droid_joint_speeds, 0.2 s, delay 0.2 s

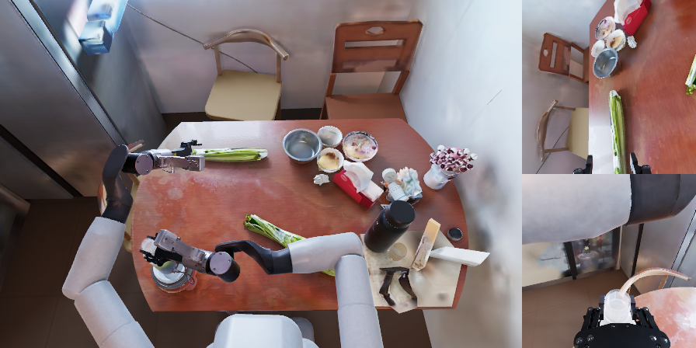R joints 78 5 -89 -102 84 14 -28, 349 309 325, 35 91 -24, 93 -36 1, 36. L joints -92 40 84 -55 -21 -5 -56, 667 187 309, 51 -53 -67, -78 5 -63, 58. Camera 53 -20 1241, 49 -1 -87, -5 -100 -2

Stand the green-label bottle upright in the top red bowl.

[-0.09, 0.01, -0.11, 0.04, -0.11, -0.10, 0.04, 1.00, 0.00, 0.00, 0.00, 0.00, 0.00, 0.00, 0.00, 0.18]
